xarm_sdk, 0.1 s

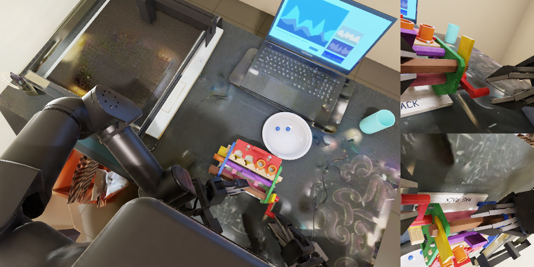R 236 -222 68, 48 72 -51, 72 1 70, 31. L 280 -73 91, 62 -70 -34, -49 -1 -87, 20. Camera 166 16 899, 24 13 -96, 49 -87 0
right.set_servo_cartesian([236.2, -222.5, 68.4, 126.0, -30.6, 125.9])
right.set_gripper_position(248)
left.set_servo_cartesian([279.9, -73.4, 91.1, -111.5, -20.7, -130.7])
left.set_gripper_position(160)

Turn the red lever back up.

right.set_servo_cartesian([239.1, -218.8, 66.2, 125.9, -30.6, 125.8])
right.set_gripper_position(249)
left.set_servo_cartesian([280.8, -71.4, 89.9, -111.5, -20.4, -130.6])
left.set_gripper_position(0)
